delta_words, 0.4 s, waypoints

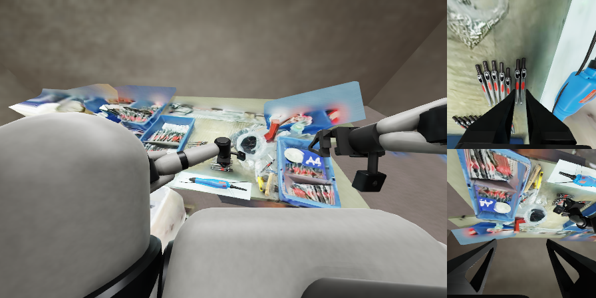R 305 263 256, -2 83 56, -100 -2 -1, 89. L 5 572 422, 0 100 0, -11 0 -99, 19. Base. Camera 621, 0 72 69, 100 0 0

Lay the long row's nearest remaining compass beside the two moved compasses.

L left 101 down 2 away 43 ccw 8 close 1 B500500499
